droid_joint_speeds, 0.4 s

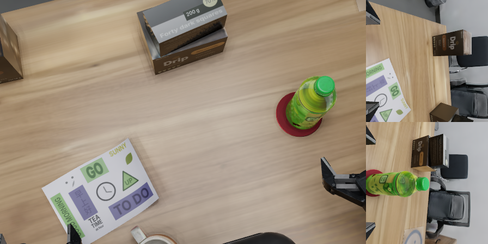R joints 66 -21 -17 -140 -23 11 5, 256 -302 169, 88 16 -45, 18 -98 0, 107. L joints 57 10 3 -144 6 31 -2, 260 230 123, 81 -10 -58, -13 -99 -1, 107. Camera 146 10 1126, 22 -6 -97, -26 -96 0

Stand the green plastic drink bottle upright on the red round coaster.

done
